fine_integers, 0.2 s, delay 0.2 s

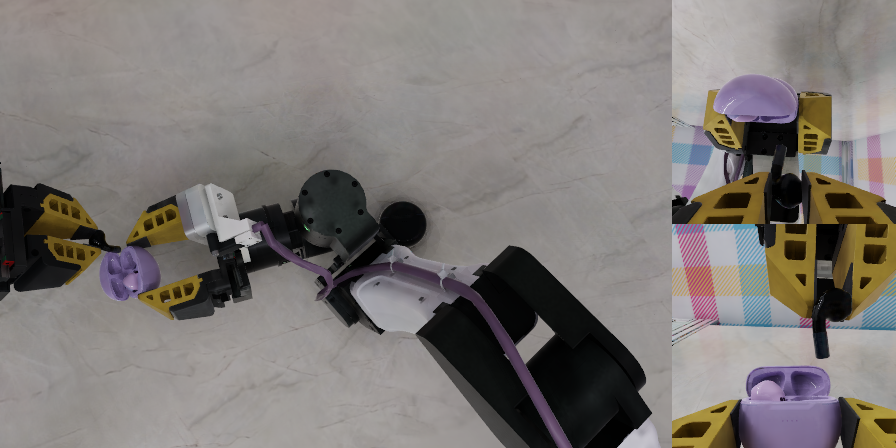R 358 154 91, -19 98 7, 98 19 -1, 49. L 374 192 142, 4 -75 -66, 99 13 -8, 16. Camera 180 -3 780, 28 -3 -96, -10 -100 0
35820,15407,9052,-10269,-12284,-10841,4884,37437,19161,14245,15788,18654,-7943,1551

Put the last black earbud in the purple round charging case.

35819,15409,9052,-10268,-12284,-10840,747,36913,19061,13552,15592,19050,-8287,16
